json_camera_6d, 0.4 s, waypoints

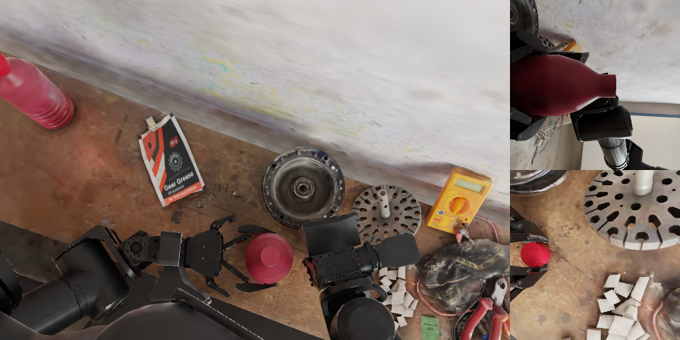R 133 181 951, 0 20 98, 24 95 -20, 31. L 31 145 824, 100 6 -1, -6 98 -20, 70. Camera 982, 0 -20 -98
{"right": {"position": [0.133, 0.181, 0.951], "rotation": [0.971, -0.231, 0.053, 0.237, 0.951, -0.198], "gripper": 0.031}, "left": {"position": [0.031, 0.145, 0.824], "rotation": [0.002, -0.205, -0.979, -0.065, 0.977, -0.205], "gripper": 0.070}}

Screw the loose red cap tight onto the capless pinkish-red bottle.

{"right": {"position": [0.138, 0.176, 0.927], "rotation": [0.971, -0.233, 0.053, 0.239, 0.950, -0.199], "gripper": 0.000}, "left": {"position": [0.031, 0.145, 0.824], "rotation": [0.003, -0.205, -0.979, -0.059, 0.977, -0.205], "gripper": 0.029}}
